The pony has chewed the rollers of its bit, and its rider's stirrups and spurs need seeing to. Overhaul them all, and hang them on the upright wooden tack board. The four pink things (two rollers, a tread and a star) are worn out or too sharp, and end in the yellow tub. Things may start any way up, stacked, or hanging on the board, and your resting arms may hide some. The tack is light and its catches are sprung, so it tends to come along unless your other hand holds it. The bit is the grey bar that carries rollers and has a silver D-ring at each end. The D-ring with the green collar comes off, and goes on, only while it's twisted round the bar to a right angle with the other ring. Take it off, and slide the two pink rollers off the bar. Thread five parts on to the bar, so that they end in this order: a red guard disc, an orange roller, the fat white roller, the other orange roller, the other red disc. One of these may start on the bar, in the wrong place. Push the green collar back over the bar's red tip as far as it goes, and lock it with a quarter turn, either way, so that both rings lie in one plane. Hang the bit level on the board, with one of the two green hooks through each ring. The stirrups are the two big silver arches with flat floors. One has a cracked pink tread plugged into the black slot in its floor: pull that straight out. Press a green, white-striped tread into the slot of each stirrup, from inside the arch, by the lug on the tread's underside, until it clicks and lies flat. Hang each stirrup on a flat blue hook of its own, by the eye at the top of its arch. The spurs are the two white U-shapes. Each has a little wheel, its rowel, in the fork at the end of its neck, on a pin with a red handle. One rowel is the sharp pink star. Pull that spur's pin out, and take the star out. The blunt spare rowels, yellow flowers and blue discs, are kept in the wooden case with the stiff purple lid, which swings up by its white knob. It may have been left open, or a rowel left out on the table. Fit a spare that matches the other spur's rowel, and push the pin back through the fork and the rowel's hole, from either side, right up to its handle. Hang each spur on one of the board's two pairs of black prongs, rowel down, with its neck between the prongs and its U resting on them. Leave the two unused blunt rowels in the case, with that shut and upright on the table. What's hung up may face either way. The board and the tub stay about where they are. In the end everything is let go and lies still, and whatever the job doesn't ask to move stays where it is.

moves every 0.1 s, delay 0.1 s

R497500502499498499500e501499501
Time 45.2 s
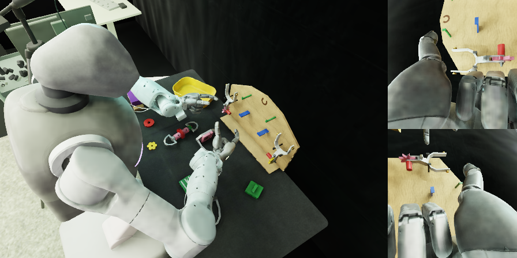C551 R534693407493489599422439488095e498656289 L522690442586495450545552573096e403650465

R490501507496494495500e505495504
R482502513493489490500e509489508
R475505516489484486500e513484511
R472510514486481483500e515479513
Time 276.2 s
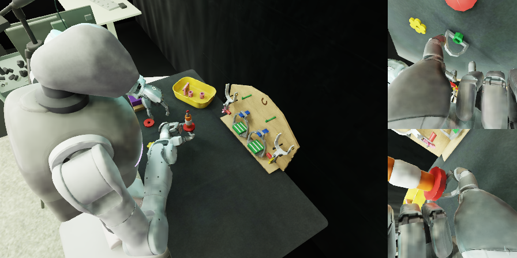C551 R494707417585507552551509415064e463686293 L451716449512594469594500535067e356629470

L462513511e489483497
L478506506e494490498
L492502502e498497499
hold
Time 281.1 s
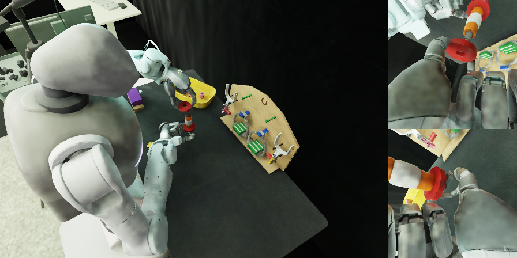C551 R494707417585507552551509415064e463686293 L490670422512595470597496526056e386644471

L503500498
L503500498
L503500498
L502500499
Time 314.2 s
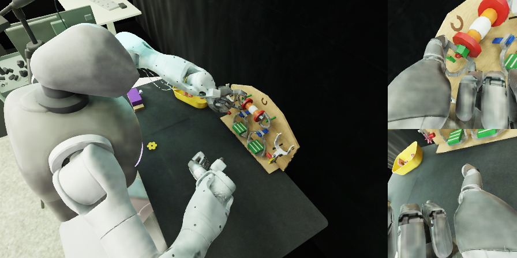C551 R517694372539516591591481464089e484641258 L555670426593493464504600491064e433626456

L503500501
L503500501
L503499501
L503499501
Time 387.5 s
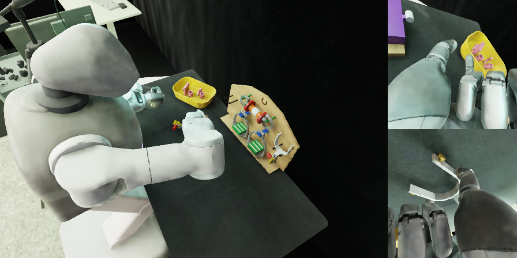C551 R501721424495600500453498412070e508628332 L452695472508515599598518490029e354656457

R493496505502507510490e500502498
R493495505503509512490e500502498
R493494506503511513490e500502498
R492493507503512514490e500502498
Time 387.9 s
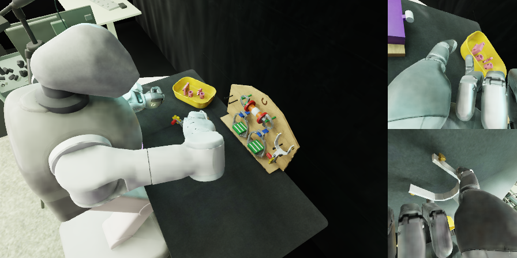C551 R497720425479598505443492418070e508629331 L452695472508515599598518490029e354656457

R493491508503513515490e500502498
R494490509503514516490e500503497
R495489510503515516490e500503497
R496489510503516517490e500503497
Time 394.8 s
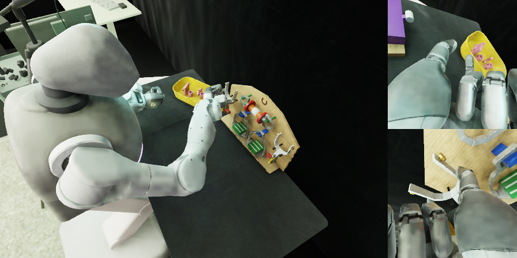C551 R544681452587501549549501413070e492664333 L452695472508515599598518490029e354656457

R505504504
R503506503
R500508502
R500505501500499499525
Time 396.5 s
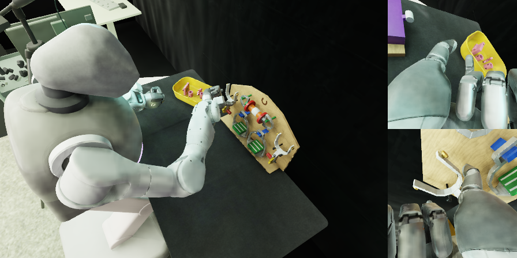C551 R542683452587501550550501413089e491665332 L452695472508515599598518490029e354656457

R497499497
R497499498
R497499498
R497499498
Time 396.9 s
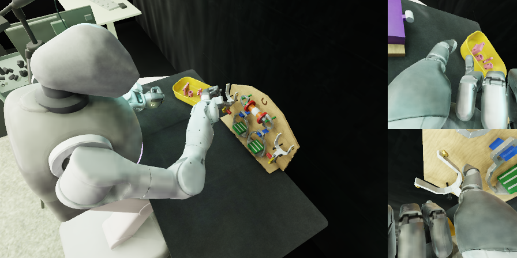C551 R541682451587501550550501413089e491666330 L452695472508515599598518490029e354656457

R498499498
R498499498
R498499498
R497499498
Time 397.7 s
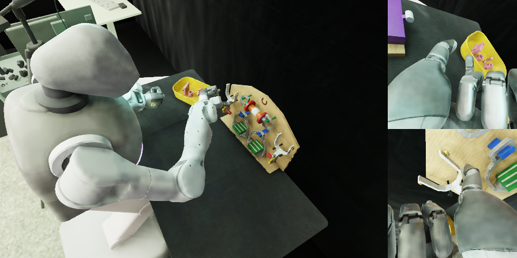C551 R538681450587501550550501413089e492667328 L452695472508515599598518490029e354656457

R499500499
R500500499
hold
hold
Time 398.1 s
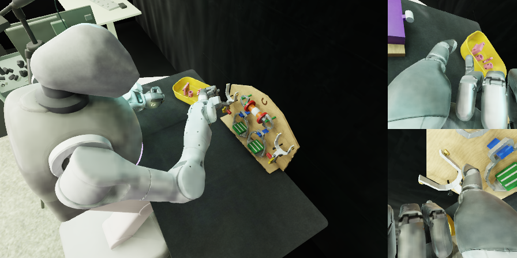C551 R538680449587501550550501413089e492667327 L452695472508515599598518490029e354656457

hold
R500502496500501500500e501501496
R498504484499504499500e502502486
R493509469497507498500e504503473
R487514457497508498500e504503464
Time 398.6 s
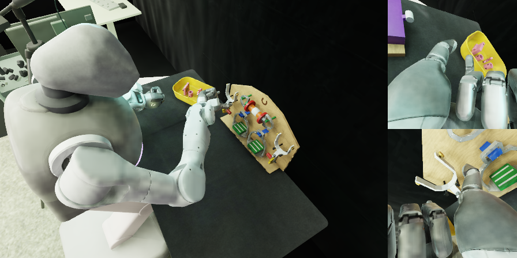C551 R537682444589500546546499411089e492667323 L452695472508515599598518490029e354656457

R482517449496509500500e502502459
R478519446495510502500e501500459
R477519448496509503500e500498462
R480516457497506504500e499497469
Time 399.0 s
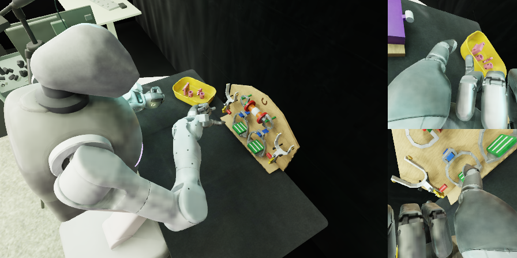C551 R528689422594503533533495406089e493668307 L452695472508515599598518490029e354656457

R487509474498504503500e499498481
R495503490e500499494
R499501498
hold
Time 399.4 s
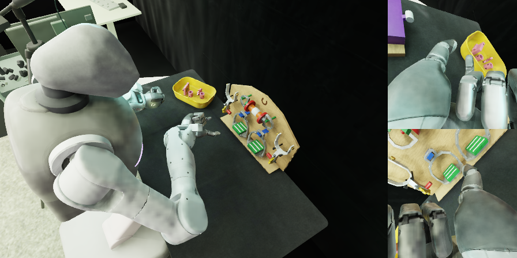C551 R524692413596507528528493404089e493667300 L452695472508515599598518490029e354656457

hold
hold
hold
hold
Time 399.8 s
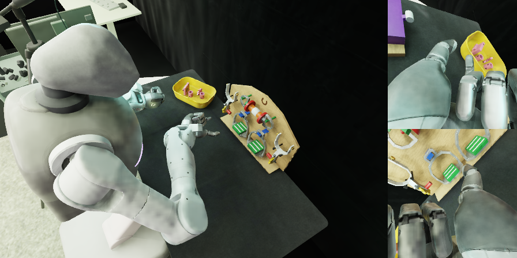C551 R524692413596507528528493404089e493667299 L452695472508515599598518490029e354656457

hold
hold
hold
hold
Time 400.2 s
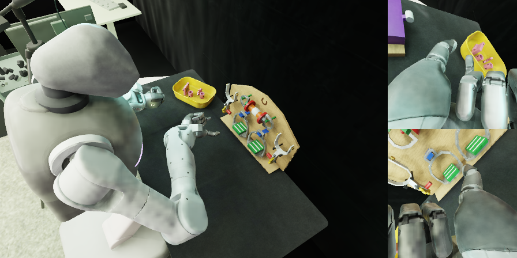C551 R524692413596507528528493404089e493667299 L452695472508515599598518490029e354656457

hold
hold
hold
hold
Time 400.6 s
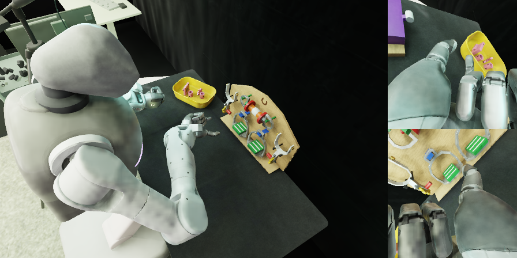C551 R524692413596507528528493404089e493667299 L452695472508515599598518490029e354656457

done
